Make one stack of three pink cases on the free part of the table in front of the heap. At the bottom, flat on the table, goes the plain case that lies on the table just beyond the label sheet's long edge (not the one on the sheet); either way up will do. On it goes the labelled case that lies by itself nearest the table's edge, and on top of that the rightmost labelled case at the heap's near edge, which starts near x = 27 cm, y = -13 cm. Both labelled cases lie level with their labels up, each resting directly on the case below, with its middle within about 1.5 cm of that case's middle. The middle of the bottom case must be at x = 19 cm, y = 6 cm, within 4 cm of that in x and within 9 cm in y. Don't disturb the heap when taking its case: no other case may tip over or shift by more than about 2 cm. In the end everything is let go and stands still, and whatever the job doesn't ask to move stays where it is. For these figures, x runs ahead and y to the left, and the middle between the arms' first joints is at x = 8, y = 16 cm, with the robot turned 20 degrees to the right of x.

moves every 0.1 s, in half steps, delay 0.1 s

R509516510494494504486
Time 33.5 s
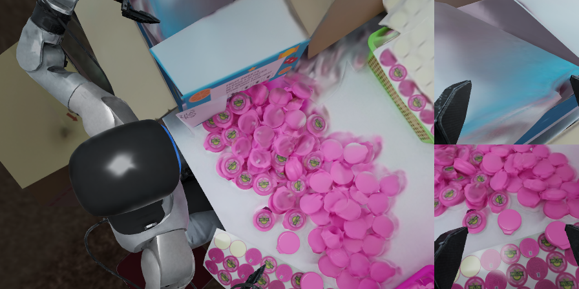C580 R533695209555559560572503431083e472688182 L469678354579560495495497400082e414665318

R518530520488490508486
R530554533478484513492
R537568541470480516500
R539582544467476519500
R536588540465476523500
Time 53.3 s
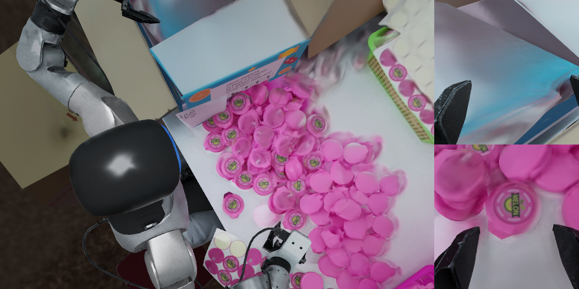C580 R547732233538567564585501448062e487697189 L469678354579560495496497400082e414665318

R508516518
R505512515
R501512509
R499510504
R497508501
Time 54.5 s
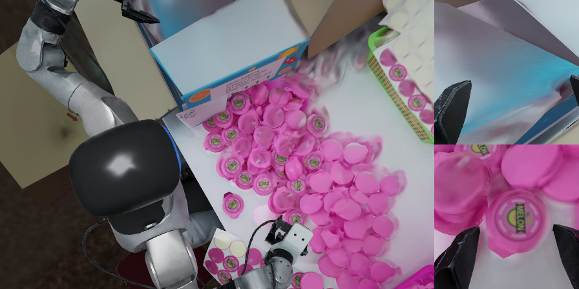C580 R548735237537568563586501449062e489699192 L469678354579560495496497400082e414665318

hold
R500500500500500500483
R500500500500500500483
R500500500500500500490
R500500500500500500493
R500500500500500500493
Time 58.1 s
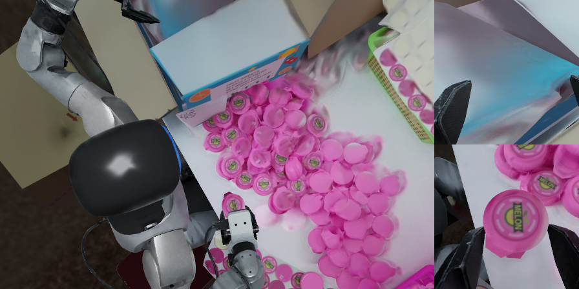C580 R510725245485567573598502518052e481689182 L469678354579560495496497400082e414665318

R502514501
R502510501
R502504501500500500514
R502502501500500500514
R502500501500500500510
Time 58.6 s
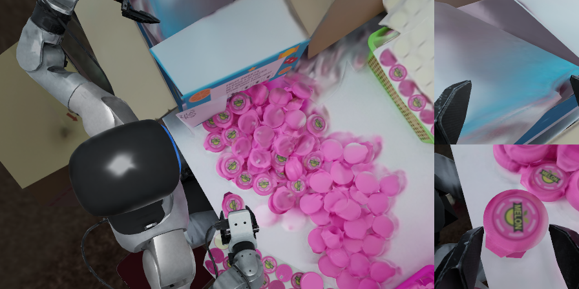C580 R510727245485567572598502518059e481690182 L469678354579560495496497400082e414665318

hold
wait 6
R501492492
R502486484
R508474469
R512464464
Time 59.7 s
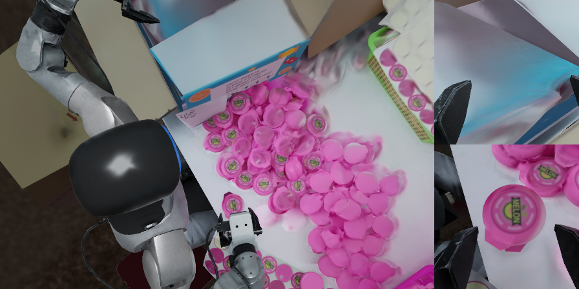C580 R511727243486568572598502518064e481689182 L469678354579560495496497400082e414665318

R523458453
R531456444
R534462447
R532468453
R520478471e508476490
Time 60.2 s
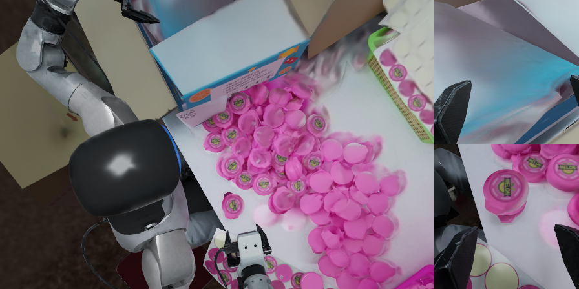C580 R515719233485568572598502518064e480684179 L469678354579560495496497400082e414665318

R512486486e506480491
R506492496
R506494500
R504496500
R504496500
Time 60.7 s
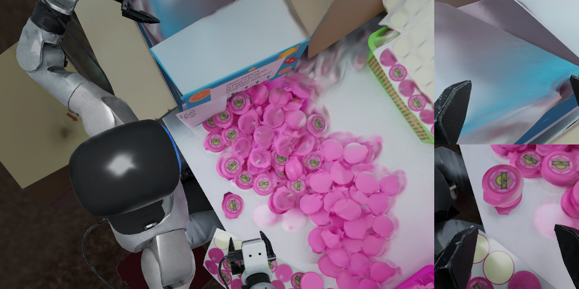C580 R516718231485568572598502519064e480682178 L469678354579560495496497400082e414665318

R503496499
R503498499
hold
hold
hold
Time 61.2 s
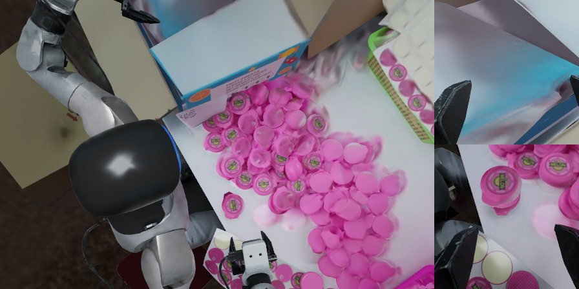C580 R517717230486567573598502518064e481681178 L469678354579560495496497400082e414665318

hold
hold
hold
hold
hold
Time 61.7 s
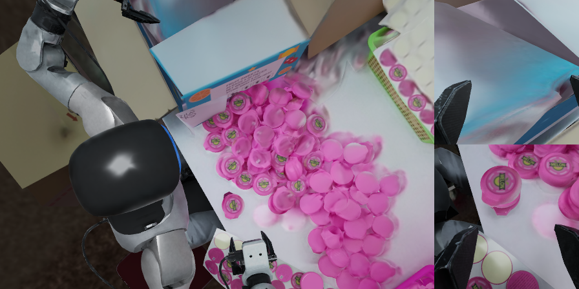C580 R517717230486567573598502518064e481681178 L469678354579560495496497400082e414665318

hold
hold
hold
hold
hold
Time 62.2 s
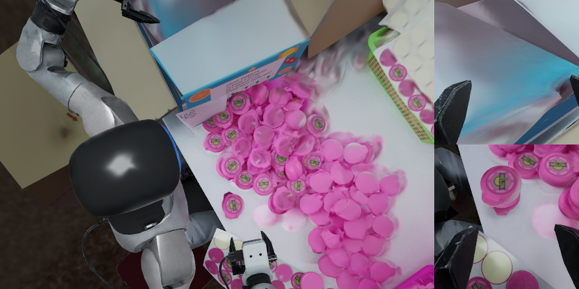C580 R517717230486567573598501518064e481681178 L469678354579560495496497400082e414665318

done
